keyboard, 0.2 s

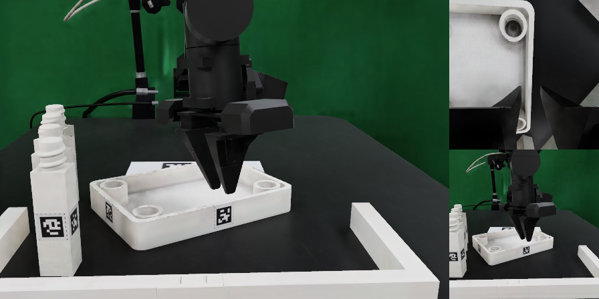R -2 174 511, 7 99 -10, 55 -12 -83, 26. Camera 230, 0 26 96, 100 -1 0

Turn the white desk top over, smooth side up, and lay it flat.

> f15 s1 j1 z6
